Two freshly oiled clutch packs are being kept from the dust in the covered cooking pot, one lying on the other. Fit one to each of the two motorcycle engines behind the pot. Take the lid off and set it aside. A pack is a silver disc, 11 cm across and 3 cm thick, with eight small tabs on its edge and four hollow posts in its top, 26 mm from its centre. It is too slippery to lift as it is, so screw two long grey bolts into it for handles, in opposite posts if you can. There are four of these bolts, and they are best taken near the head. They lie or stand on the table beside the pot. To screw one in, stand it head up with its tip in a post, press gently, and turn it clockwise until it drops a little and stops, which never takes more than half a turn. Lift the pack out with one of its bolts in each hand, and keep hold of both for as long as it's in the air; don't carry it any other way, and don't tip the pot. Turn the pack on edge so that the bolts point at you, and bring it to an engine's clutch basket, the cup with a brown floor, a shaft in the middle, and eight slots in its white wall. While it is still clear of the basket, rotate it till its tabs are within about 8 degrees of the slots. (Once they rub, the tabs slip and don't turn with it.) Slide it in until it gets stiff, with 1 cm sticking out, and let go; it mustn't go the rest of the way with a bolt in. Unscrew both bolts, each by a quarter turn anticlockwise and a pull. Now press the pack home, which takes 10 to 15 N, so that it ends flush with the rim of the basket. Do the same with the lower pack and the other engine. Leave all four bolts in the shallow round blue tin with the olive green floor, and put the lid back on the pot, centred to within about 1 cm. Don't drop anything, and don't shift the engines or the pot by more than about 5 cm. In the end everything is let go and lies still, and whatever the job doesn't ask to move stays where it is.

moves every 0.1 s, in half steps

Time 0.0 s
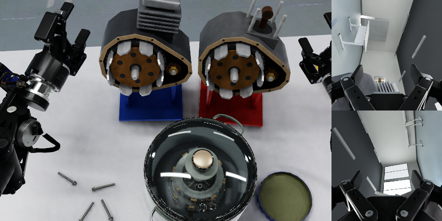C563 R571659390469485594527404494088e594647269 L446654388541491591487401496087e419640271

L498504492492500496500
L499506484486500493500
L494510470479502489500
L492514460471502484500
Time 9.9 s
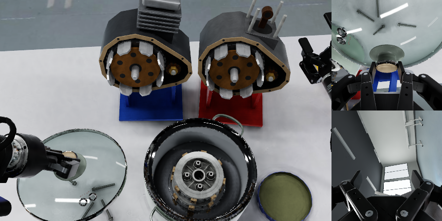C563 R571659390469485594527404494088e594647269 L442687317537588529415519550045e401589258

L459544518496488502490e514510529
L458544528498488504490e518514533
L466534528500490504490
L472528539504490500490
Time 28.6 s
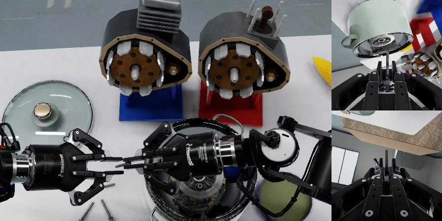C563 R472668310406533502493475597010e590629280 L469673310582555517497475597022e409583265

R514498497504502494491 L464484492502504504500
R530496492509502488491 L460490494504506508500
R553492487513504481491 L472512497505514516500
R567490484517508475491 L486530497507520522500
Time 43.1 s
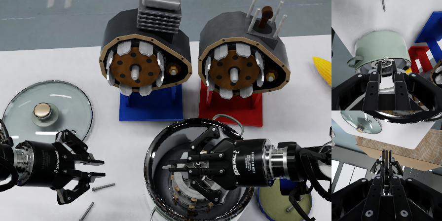C563 R495661307415549516502472596010e593586274 L459681312564576515494485599021e409582264

R562478501509512482491 L492534508491494518500
R568486502511512479491 L487540509491494522500
R552486503511510485491 L490530507493496518500
R552494505511510483491 L492530508493496516500
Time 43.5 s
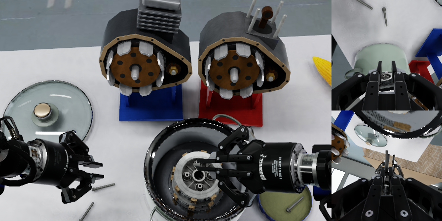C563 R508660307424560526505465594010e599578265 L457688313552584513491490599021e415582269

R566506506511510475491 L489536511493494520500
R546500504509508482491 L494526508495496514500
R544500506511508483491e519490473 L496526508495496514500
R562512505513510475491e520490471 L489534509493494518500
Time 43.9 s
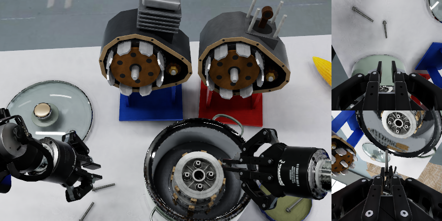C563 R518662308435568534504459591010e602575260 L455693314543590511488493599021e419583273

R544506504509508482491 L494524508495498512500
R540510504509502482491 L494522508495498514500
R554524505511502473491 L489530509493494518500
R554536501512500469491 L493534510491494518500
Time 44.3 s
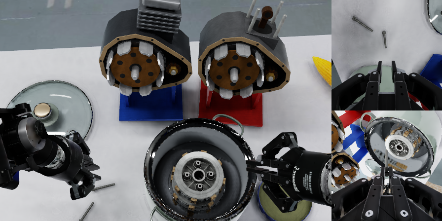C563 R531668310451576542499451587010e602573257 L453699316531595507485497599021e426585278

R544542498510494468491 L492534508491494518500
R534552496508488468491 L494530508493496516500
R528560494508484468491 L494526506495498514500
R527568489506482468491 L494524506495498514500
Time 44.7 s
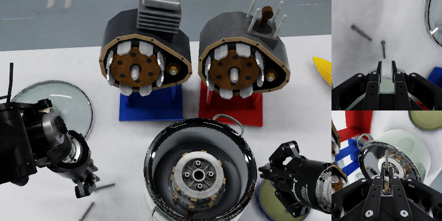C563 R539678310466583545480447582010e596573262 L451705317520598503482500598021e432589283

R525570487504482468491e461524548 L496524506495496512500
R525570489504482466491e459528550 L496524508495496512500
R525570491504480468491 L494524506493496512500
R523570489504480468491 L498518506495498510500
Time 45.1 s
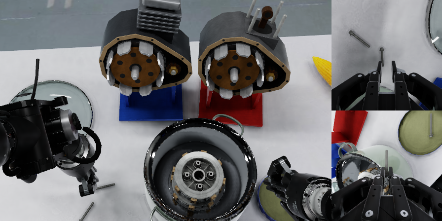C563 R546692309480587545458451576010e587578272 L450710317511599500479503598021e437593286

R525570489506482468491 L498514506498498508500
R523570489506480468491 L498512504498498506500
R525572489504480466491e412548543 L498512504498498506500
R521566489504482470491e410548535 L498512504498498506500
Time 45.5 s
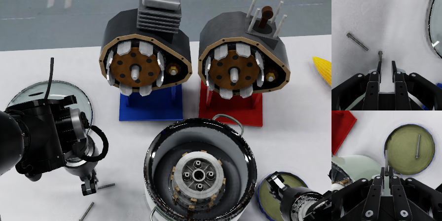C563 R552706308495588548438460568010e575587281 L449712318506600498478504597021e440596287

R513554491503482476491 L498510504498498506500
R511544491501486480491 L498508502
R504536494501492488491 L500504502
R500530496500496494491
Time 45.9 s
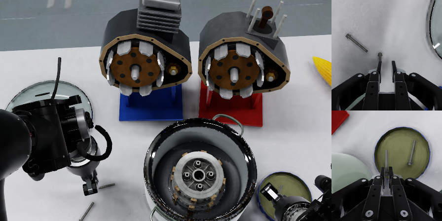C563 R554714306502587549429467562010e566595284 L449713318504600497477504597021e441597288

R502526498e480526507
R502522498500498496491e480520505
R498516500
R498510500
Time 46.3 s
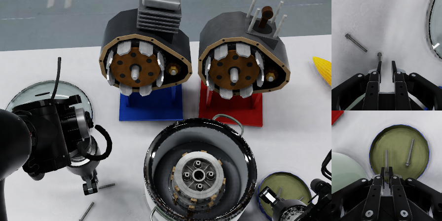C563 R555718306504587549428469562010e563599285 L449713318504600497477504597021e441597288

R500510500
R500514502
R500516500
R498510500
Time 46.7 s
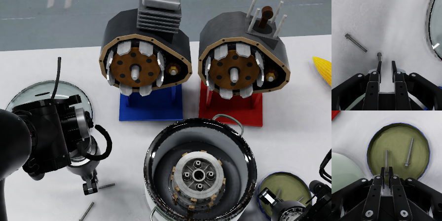C563 R555720306504587549428469562010e563601286 L449713318504600497477504597021e441597288

R498504500
hold
hold
hold
R498500502502498500514 L510510495
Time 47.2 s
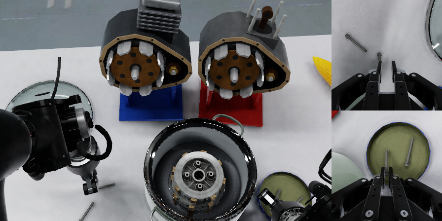C563 R555721306503587549428468561011e563602286 L449713318504600497477504597021e441598288

R498500502502498500507 L519520491
L525532485
L527540481
R502480498 L517536489
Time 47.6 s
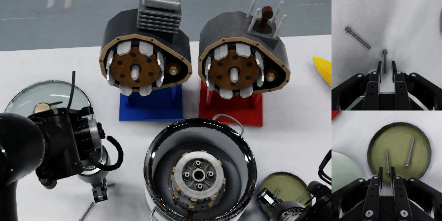C563 R555721306503587549427468561017e563602286 L454719316504600497477504597021e443601289

R502462498498502500500 L506528496
R494446498501500512500 L500516502
R486440499507498524500 L500510500
R486444497508498530500 L500504500500500500479
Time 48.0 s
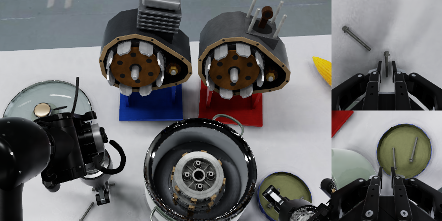C563 R553712305495586550429462560017e568593284 L454723315504600497477504597021e444605289

R482446497510498535500 L500502500500500500479
R482448495508498536500 L500500502500500500490e488506499
R484450493508498536500 Le486506499
R484448497510498537500e598494469
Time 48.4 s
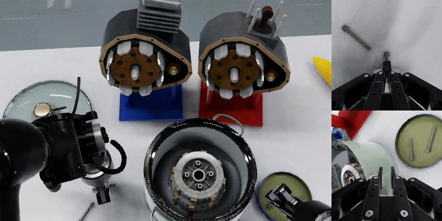C563 R547699304468577555441438552017e582589280 L455723316504600496477504597004e443605289

R482450495508498536500e612502460
R484452499508500536500 L498484500
R476452501510500537500 L498468500
R462456506512498537500e580536462 L502456502500492494496
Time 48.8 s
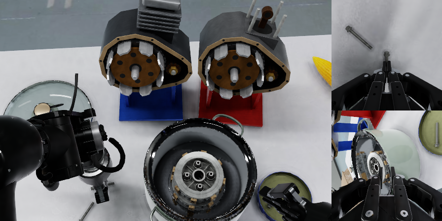C563 R541689303450564558455423546017e599590273 L454720315504600496477504597004e442603289

R453460514512498535500 L506454502499484486496
R453472516510498529500 L506462502497478480496
R447478515511498525500e530560492 L508470502495474476496
R447484515509498523500e520562497 L508474500495472474496
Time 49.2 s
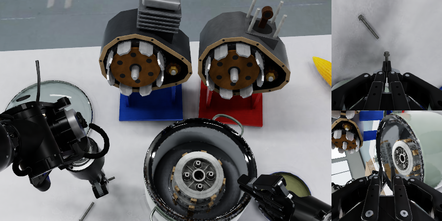C563 R527680308434543561474410535017e608602270 L456713315520598496462512592004e434598286

R451490513507498520500 L506474500496470472496
R447490513509496519504 L506476498496470472496
R443486511509496519500 L506476498495472474496
R449490509509496517500 L506476496495472474496
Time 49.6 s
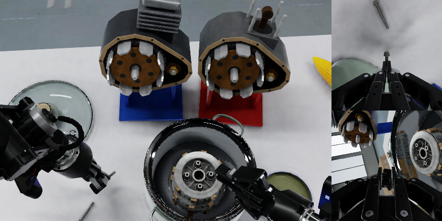C563 R515675311427528562486405528020e608613271 L458708314540592499447524581004e424598282

R450492505509494515500 L506474498495472474496e442510469
R452494505509494515500 L506474496495472474496e442514467
R450490505509494515500 L506476498496470472496
R454494500507494510500 L506476498494472472496
